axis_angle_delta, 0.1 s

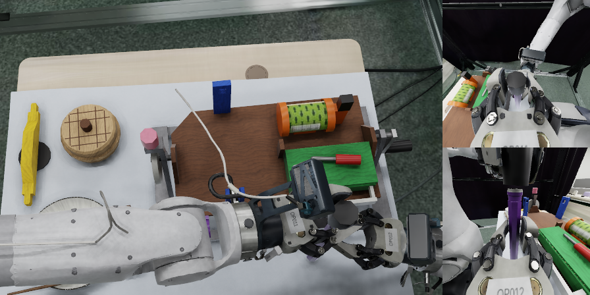R 297 -124 209, 18 96 21, 98 -19 0, 23. L 302 -131 309, 13 -98 -17, -99 -14 1, 40. Camera 129 62 1014, 37 -3 -93, -7 -100 0

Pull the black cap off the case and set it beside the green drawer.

right position: 0.0 0.0 0.0; rotation: -0.99 0.13 0.01 0.2; gripper: 0.0
left position: 1.9 0.8 1.3; rotation: -0.21 -0.20 0.96 6.9; gripper: 0.0
